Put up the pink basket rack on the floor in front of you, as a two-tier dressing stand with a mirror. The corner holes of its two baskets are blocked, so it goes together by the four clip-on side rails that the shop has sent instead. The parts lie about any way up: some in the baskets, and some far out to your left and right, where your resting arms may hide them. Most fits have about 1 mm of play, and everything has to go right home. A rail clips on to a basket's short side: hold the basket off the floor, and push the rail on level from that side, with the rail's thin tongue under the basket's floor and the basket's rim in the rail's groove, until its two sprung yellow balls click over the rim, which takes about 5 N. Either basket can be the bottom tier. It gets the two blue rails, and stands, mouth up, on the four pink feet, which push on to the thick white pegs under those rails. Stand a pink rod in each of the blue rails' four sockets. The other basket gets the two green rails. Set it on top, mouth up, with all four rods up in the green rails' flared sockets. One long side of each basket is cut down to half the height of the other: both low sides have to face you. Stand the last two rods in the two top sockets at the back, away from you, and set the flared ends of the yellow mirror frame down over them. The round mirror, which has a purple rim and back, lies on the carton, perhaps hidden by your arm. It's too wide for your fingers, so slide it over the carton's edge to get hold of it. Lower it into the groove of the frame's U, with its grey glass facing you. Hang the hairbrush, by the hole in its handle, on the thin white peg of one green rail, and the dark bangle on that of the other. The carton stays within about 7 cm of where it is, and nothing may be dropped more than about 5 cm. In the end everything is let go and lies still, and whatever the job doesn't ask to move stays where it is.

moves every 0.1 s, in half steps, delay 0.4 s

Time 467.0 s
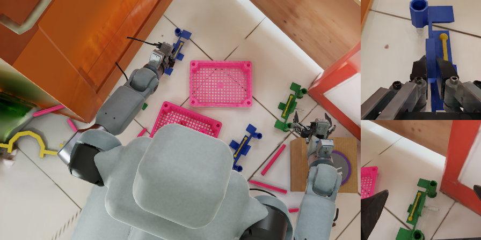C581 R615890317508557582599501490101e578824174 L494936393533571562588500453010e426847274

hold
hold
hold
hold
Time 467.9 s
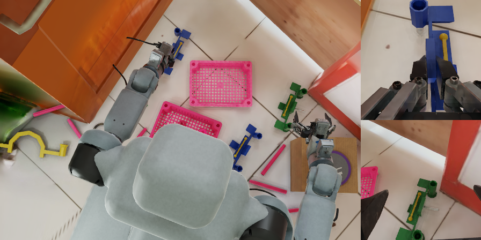C581 R615890317508557582599501490101e578824174 L494933391533572561589499454010e431848265

L515432399510534483492
L508450408507528486492
L500460426509522490492
L503462434509520490491
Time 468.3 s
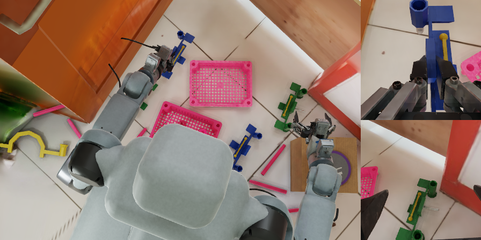C581 R615890317508557582599501490101e578824174 L497918381547565560581495442010e420844259

L499476455504514494492
L501476454506514493492
L502468445510516492491
L499472429508518493492
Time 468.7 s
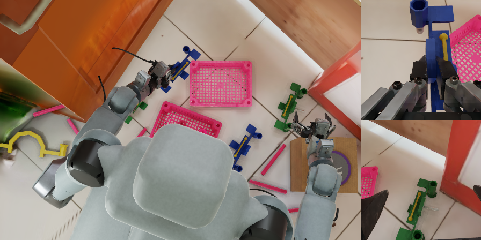C581 R615890317508557582599501490101e578824174 L498909364563557553568492427010e406836250

L500480452504514494491
L499482455507514495492
L499476444510516494492
L498478427509518494491
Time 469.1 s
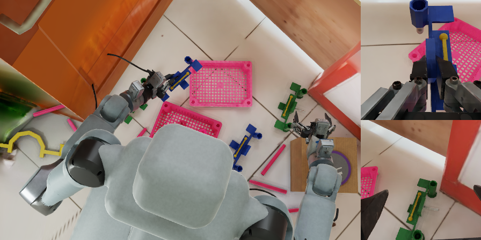C581 R615890317508557582599501490101e578824174 L498904353571551548559493420010e399830246

L498484451505512496491
L498486451507510497492
L497486441512514497492
L495490424510516498491
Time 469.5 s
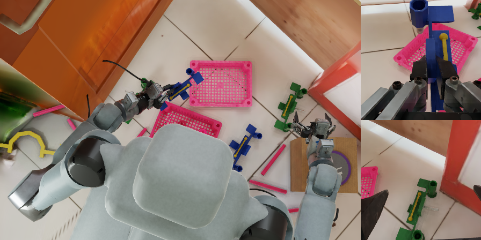C581 R615890317508557582599501490101e578824174 L499900341578545542550495413010e394824242

L498492447506512498492
L500500446507514501492
L499504438510516504492
L497510424509518505492
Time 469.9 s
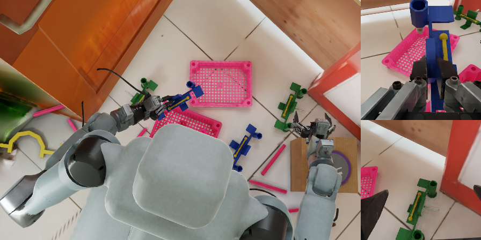C581 R615890317508557582599501490101e578824174 L498897330583541538542501409010e390819239

L499506449505512502492
L499518455504516509492
L500532446505524517492
L503524454503520512492
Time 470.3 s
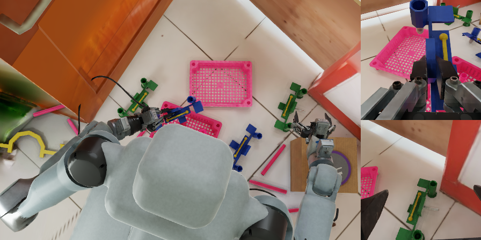C581 R615890317508557582599501490101e578824174 L497898318586541531531507405010e387814238

L508526467498522512492
L511540468497528519492
L514542481498532520491
L520540485495532519492
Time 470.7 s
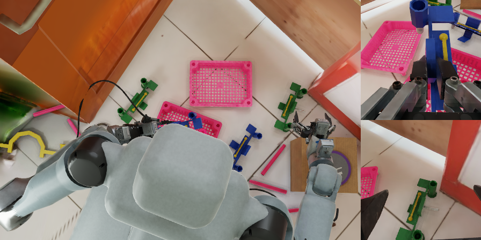C581 R615890317508557582599501490101e578824174 L497903309585548521518512402010e384812240

L522536500494530517492
L521530504495526515492
L516524508496520512492
L514518507496516510491
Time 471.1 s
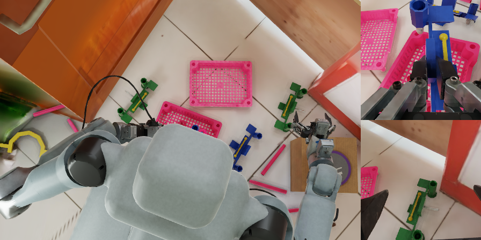C581 R615890317508557582599501490101e578824174 L499912303580560501495509401010e384816249

L512514508497512508492
L511512511498510505492
L509512507498510505492
L511512506498510505492
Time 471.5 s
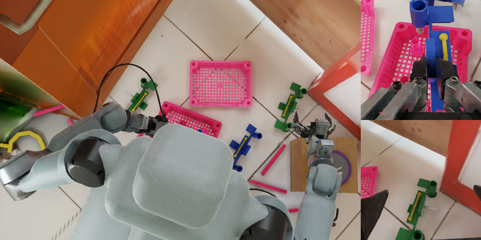C581 R615890317508557582599501490101e578824174 L502917303573567486479503402010e387822260

L511510506498508505492
L509510505498506505491
L505504502
hold
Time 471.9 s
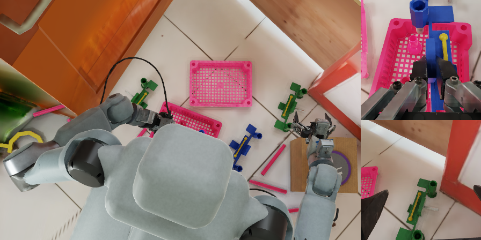C581 R615890317508557582599501490101e578824174 L504920304568570480471501404010e390826265

hold
hold
L508506514
L512514530502502499491
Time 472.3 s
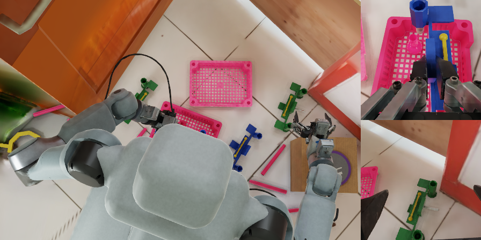C581 R615890317508557582599501490101e578824174 L505921305566572478469499405010e392828269

L508518525
L501520508
L501518497
L503512501
L502508504
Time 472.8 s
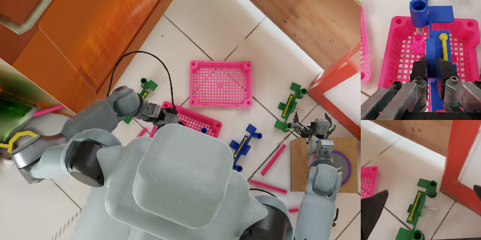C581 R615890317508557582599501490101e578824174 L506923309566572478468500405010e394830270

L502508504
L503508501
L504508500
L503508501
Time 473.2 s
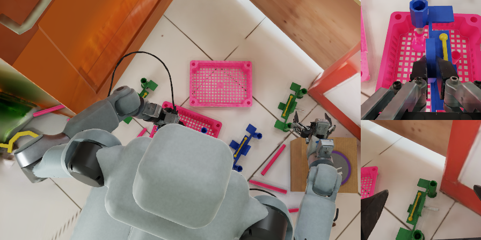C581 R615890317508557582599501490101e578824174 L506925308566572477468500405010e395831271

L501508502
L499512503
L501516502
L501512502
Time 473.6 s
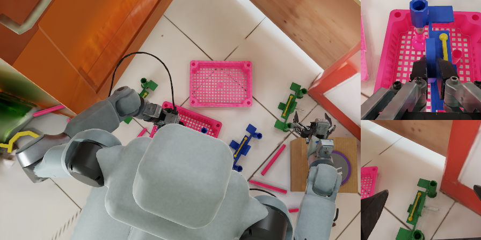C581 R615890317508557582599501490101e578824174 L507927308566572477468500405010e396832271

L500512500
L501514502
L501514502
L499514503
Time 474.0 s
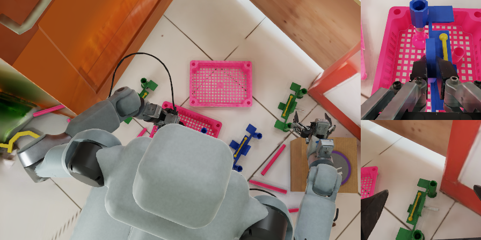C581 R615890317508557582599501490101e578824174 L507929308566571477468500405010e397832271

L501514502
L501510502
hold
hold
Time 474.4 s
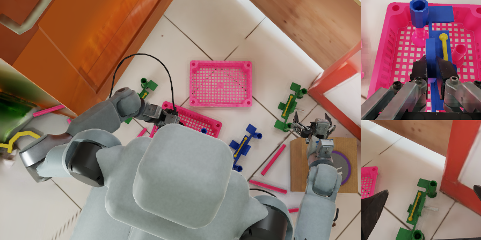C581 R615890317508557582599501490101e578824174 L507932308566571477468500405010e398833271

hold
R481520512498498505460 L500482500
R462540524497498508460 L498464501
R452548530496498510460 L500452500
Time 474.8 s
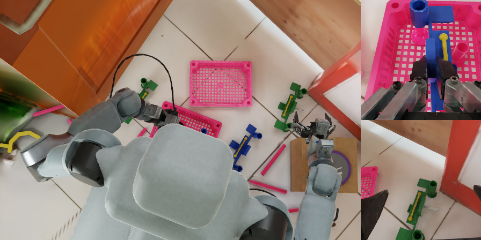C581 R615890317508557582599501490101e578825175 L507933308566571477468500405010e398833271

R454550530496498510460 L502454499499496498492
R456550531495498509472 L502456495499494498491
R456550529495498509485 L501458493500494500491
R454548530496496510500 L504474490502486499491
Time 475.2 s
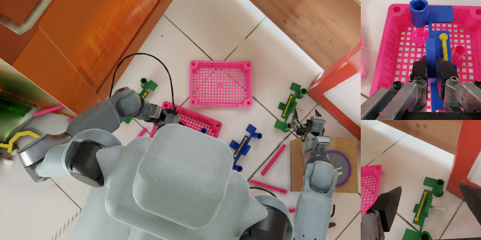C581 R608897321504559581599506491055e578829179 L506927309566572478469500405010e395831270

R456550529496496510500e504522537 L505488487501478497491
R456550529495498509500 L503498475497476499492
R456550529495498509500 L504496479498476501492
R452550530496496510500 L504494479500476500492
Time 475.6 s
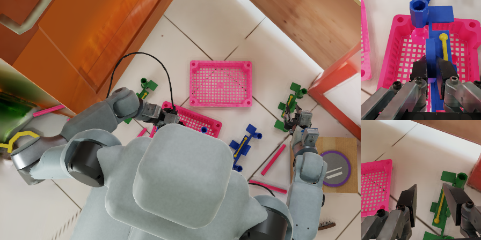C581 R600906327499561579599512493034e576833185 L507921308568572483475501403010e393829267

R456550529496496510500 L504494479499476498492
R455550527493498509500 L502496478499476498492
R455550527493498509500 L503496481500476500492
R457546528495498509500 L503498481500478500492
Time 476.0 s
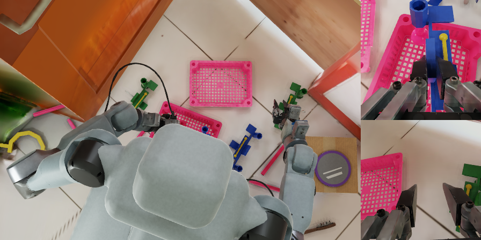C581 R591915332493563577598518494034e575838193 L507921305569572495492500400010e391826256

R474532517498498505500e506508526 L504496488499486498491
R479524513498498505500e508504520 L500498489500490500492
R483524511 L498496496500488500492
R478522515498498505500 L503496490499488498492
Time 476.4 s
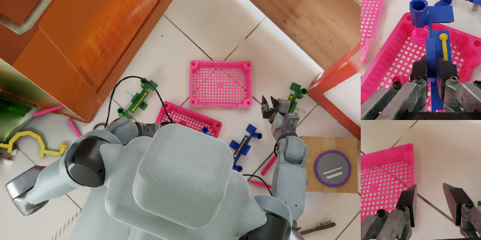C581 R581925338487565575597525495034e574842201 L508921300570571507510500401010e392824245

R481520512 L500498494500490500492
R489516509 L500498494500494500492
R486514508499500503500 L500496496500494500491
R488512507
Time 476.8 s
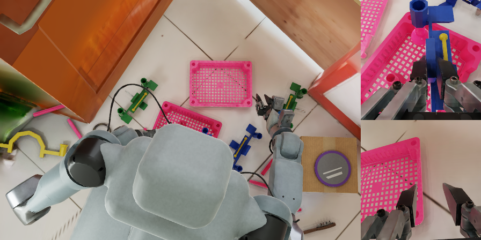C581 R578929341484566574596528496034e573843205 L508921299569571512517500402010e393823240

R490510508499500503500 L501498497500494500491
R490510506e511500511 L501498497500494500491
R491510506499498503500e513498510 L500498496
R496506502
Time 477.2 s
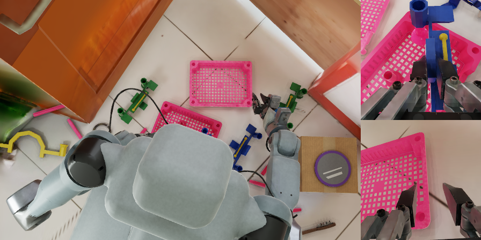C581 R576932342483566573596529496034e573844207 L508921298568572514521500402010e394822237

hold
hold
hold
L519500525500498500492
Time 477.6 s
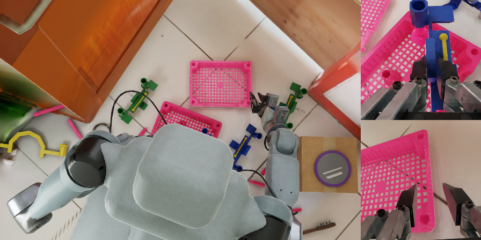C581 R574933343482566573595530496034e574844209 L508921298568572516523500403010e395822235

L537502548
L534498542
L534500540
L540506544500498500491
L534498540
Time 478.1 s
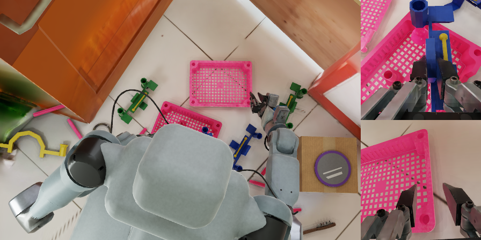C581 R574933343482566573595530496034e574844209 L511921302567572517525500403010e397825237

L532500537
L534506542
L534500542
L517512521
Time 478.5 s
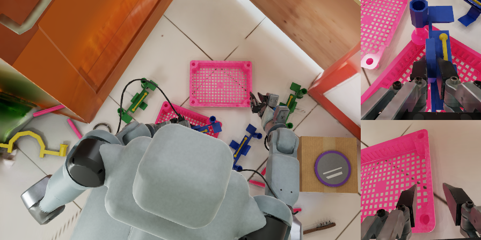C581 R574933343482566573595530496034e574844209 L518921311568571519526501403010e403831242

L508526503
L504522500
L503514501
L503508501
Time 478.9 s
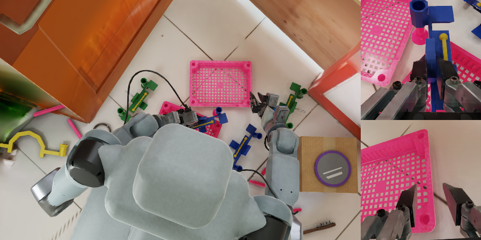C581 R574933343482566573595530496034e574844209 L522922318567571519526501403010e407836246

L504508498
L504508500
L503508501
L503508501
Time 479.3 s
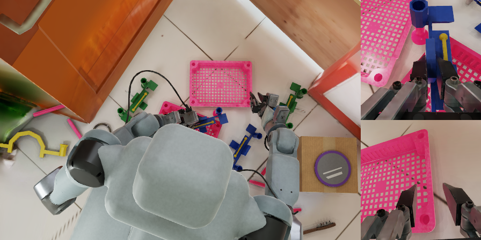C581 R574933343482566573595530496034e574844209 L523925318567572518526500403010e409837247

L502510499
L504512498
L503516501
L503510501
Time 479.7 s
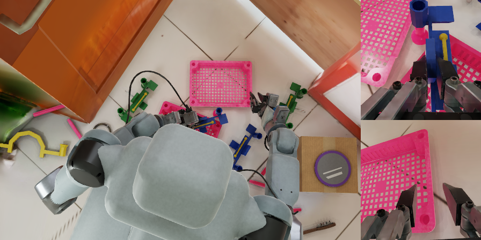C581 R574933343482566573595530496034e574844209 L523927318567572518526500403010e409837248

L502510499
L502512499
L502514499
L502514499
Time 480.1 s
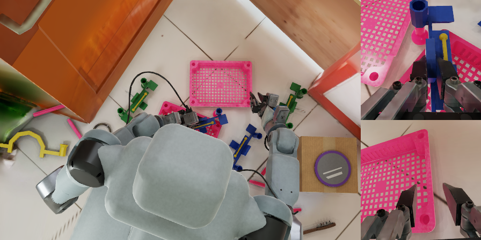C581 R574933343482566573595530496034e574844209 L523930318567572518526500403010e410838248

L502514499
L502510499
L502504499
hold
